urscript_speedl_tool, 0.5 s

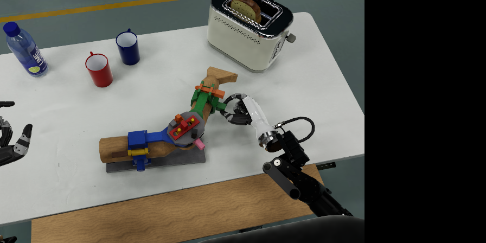R 119 789 461, -94 1 34, 33 -6 94, 19, tips -58 126 175, -65 171 193, -64 126 142, -82 132 131, -102 138 120. L -303 504 273, 79 -26 55, -61 -36 70, 45, tips 19 118 184, 20 198 193, 28 136 142, 50 141 136, 71 145 129. Camera 867, 0 89 46, 100 0 0

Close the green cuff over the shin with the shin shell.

speedl(in_tool([-0.002, 0.002, 0.008, -0.01, 0.00, 0.00]), a=5) # right
rq_move(255) # right
set_thumb([0.000, 0.000, 0.000]) # right
set_index([0.000, 0.000, 0.000]) # right
set_middle([0.000, 0.000, 0.000]) # right
set_ring([0.000, 0.000, 0.000]) # right
set_little([0.000, 0.000, 0.000]) # right
speedl(in_tool([0.000, 0.000, 0.000, 0.00, 0.00, 0.00]), a=5) # left
rq_move(113) # left
set_thumb([0.000, 0.000, 0.000]) # left
set_index([0.000, 0.000, 0.000]) # left
set_middle([0.000, 0.000, 0.000]) # left
set_ring([0.000, 0.000, 0.000]) # left
set_little([0.000, 0.000, 0.000]) # left
